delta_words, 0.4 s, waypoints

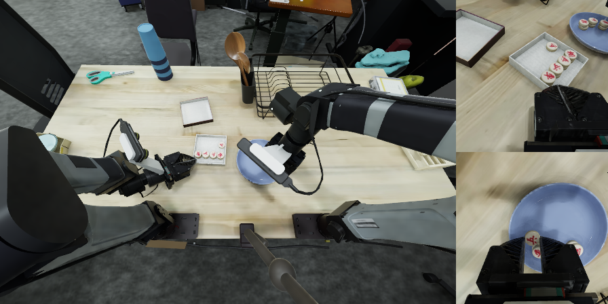R 155 479 157, -16 97 -19, -71 2 70, 24. L -115 494 185, 77 37 52, 60 -13 -79, 0. Camera 525, 1 92 40, 100 -2 0

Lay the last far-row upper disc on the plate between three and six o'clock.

R down 18 near 2 tipaway 0 close 7 L left 1 down 5 near 3 tipnear 1 tipleft 1
